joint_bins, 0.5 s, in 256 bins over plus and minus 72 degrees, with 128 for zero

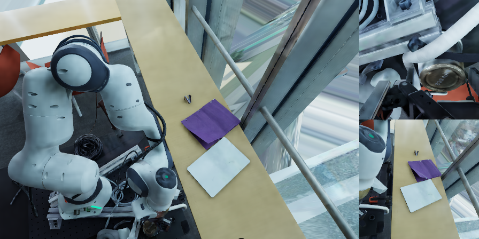R joints 61 40 -66 -165 53 155 71, 193 -206 166, -32 -25 -91, 75 -65 -8, 75. Camera 290 -291 1107, 17 48 -86, 94 -33 0

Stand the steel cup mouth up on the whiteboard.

128 128 128 128 128 128 129 86
